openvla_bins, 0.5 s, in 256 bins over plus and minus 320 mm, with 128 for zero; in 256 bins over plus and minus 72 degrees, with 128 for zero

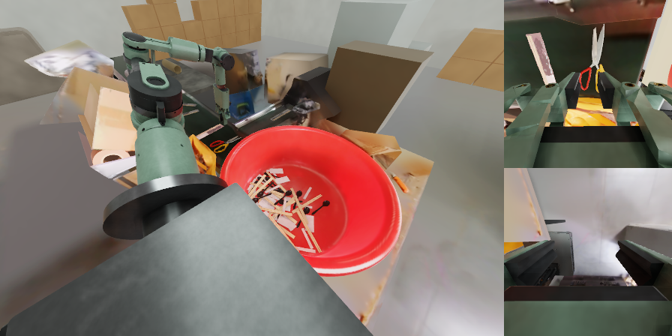R 566 437 181, 1 67 75, 63 58 -52, 75. L -169 -280 963, -8 63 78, 65 62 -44, 25. Base. Head 51 49. Camera 761, -2 -66 -75

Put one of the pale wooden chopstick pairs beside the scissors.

128 128 128 128 128 128 255 162 144 88 125 150 152 87 128 128 128 128 128
